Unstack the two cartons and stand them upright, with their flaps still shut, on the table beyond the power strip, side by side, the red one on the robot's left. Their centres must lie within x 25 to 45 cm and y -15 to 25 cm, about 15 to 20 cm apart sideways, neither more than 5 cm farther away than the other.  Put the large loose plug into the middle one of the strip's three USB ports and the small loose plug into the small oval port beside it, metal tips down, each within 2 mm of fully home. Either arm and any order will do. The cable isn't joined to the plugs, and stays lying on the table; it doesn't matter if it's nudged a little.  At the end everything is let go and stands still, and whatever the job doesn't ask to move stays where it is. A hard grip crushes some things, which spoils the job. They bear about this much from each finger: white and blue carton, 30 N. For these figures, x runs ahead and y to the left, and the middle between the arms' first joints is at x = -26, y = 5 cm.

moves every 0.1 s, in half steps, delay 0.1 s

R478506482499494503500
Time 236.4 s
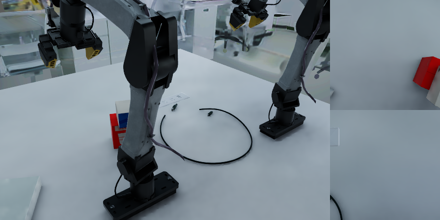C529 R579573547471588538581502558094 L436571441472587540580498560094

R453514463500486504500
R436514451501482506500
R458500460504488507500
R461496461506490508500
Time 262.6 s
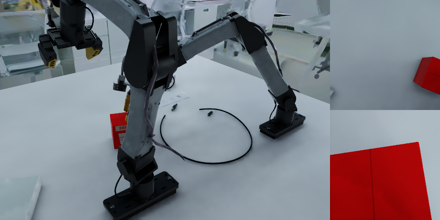C529 R468627464439576478484515597093 L436572441473587540580498560094

R502494486
R503496483501496502500
R504500489
R502502495502498499500
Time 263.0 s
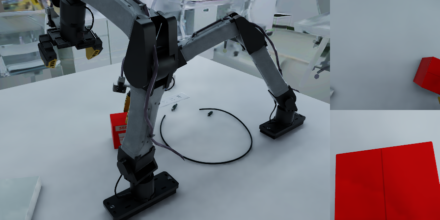C529 R468627461440576477482515597093 L436572441473587540580498560094

R500508500
R499512503
R499518503501500497500
R499520503
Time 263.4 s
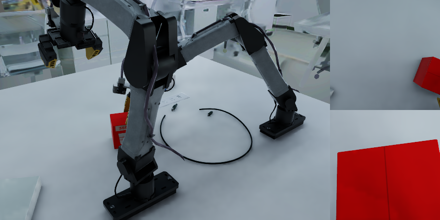C529 R468628461440577477482515597093 L436572441473587540580498560094

R499514503
R499506503
hold
hold
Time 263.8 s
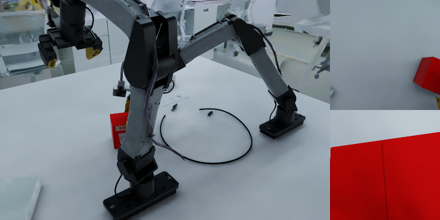C529 R468630461441578477482516597093 L436572441473587540580498560094

hold
hold
hold
R501504502
R502504504
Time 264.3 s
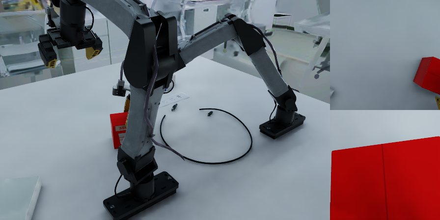C529 R468630461441577477482516597093 L436572441473587540580498560094

R504504503
R503504501
R503506501
R503504501
R503504501
R503510501504498500500
R501516502510496502500
R501522502512496503500
R500524504515496504500
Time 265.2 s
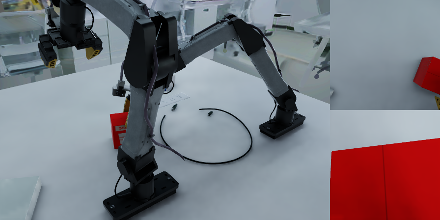C529 R467630461440576477480514597093 L436572441473587540580498560094

R502528504517496503500
R502530504520496504500
R502530504520496504500
R503532505520496504500
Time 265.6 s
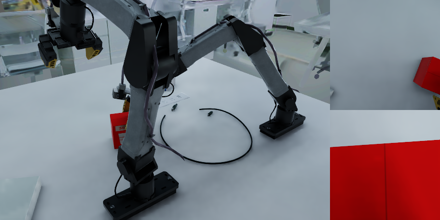C529 R467632461437575479477508597093 L436572441473587540580498560094

R503524505514498502500
R504520507511500499500
R503514505508500498495
R502510504505500497495
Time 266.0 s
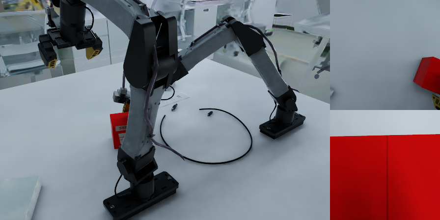C529 R467634461436575481474502597092 L436572441473587540580498560094

R502510504505502497490
R502510504505502497490
R501508502504502498491
R501506502502500499495
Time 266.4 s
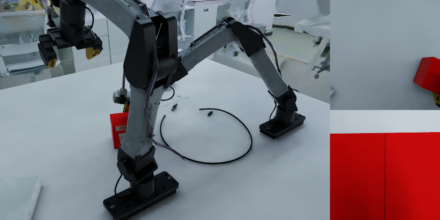C529 R467635461437575482475501597081 L436572441473587540580498560094

R501504502502500499495
R501506502502500499495
R499460503502502508505
R495416504499502516500
R493410535500510518500
R491408564498516519500
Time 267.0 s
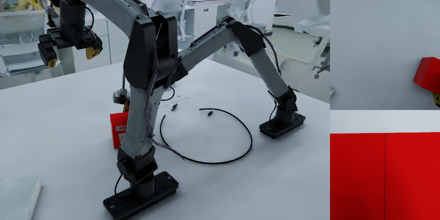C529 R467635461436575483475500597081 L436572441473587540580498560094

R490406570498518519500
R488414590495522518500
R487422597494524516500
R489428601494526514500
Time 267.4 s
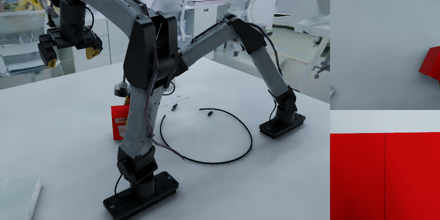C529 R466632471434574490482498598081 L436572441473587540580498560094

R491428573494520514500
R490428571494520516500
R490428576494522516500
R489428592494524516500
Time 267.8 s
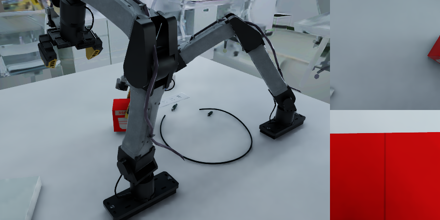C529 R466632483433575496492498600081 L436572441473587540580498560094

R489428577494522516500
R485426579494522516500
R483426579494522516500
R479426593495524518500
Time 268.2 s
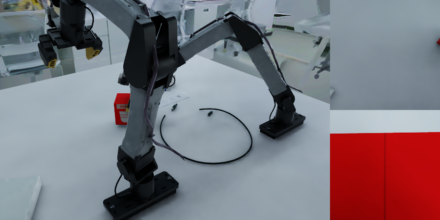C529 R467632494434575503502498600081 L436572441473587540580498560094

R478430578495520518500
R479440579496522515500
R480452581495522512500
R479456595495526512500
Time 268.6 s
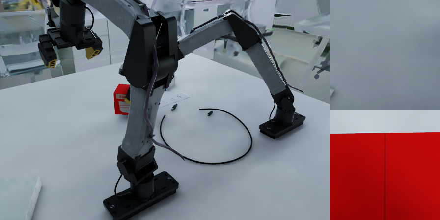C529 R465628506433573510512498599081 L436572441473587540580498560094

R483460579496522511500
R485458583497522512500
R483456584497522512500
R483456597497526512500
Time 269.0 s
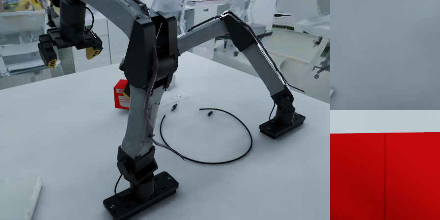C529 R464628517434574516522498597081 L436572441473587540580498560094

R486456580497522512500
R487458582497522512500
R484458586497522512500
R484456599497526512500
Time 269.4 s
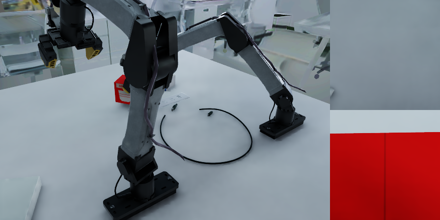C529 R464628529436574523532498595081 L436572441473587540580498560094

R489458581497522512500
R490460585497524512500
R487462587497524512500
R486462594500524513500
